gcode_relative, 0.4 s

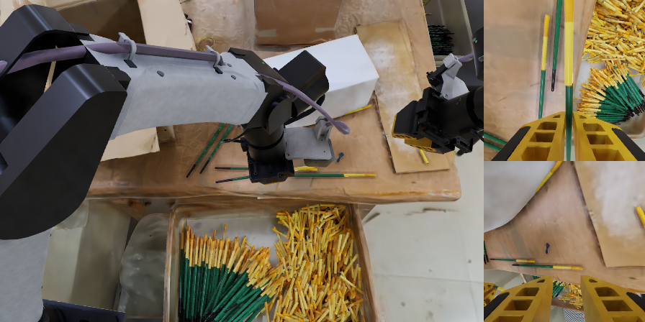R 380 -192 92, 12 46 -88, -14 -87 -48, 22. L 296 24 72, -2 -12 -99, -97 -24 5, 5. Camera 58 5 651, 39 12 -91, 14 -99 -7

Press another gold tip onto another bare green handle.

T1 G91 G1 X3.9 Y-24.3 Z-8.4 A-10.8 B3.5 C11.4 S22.8
T2 G91 G1 X-0.9 Y3.5 Z-36.8 A3.9 B-5.6 C-7.2 S0.0
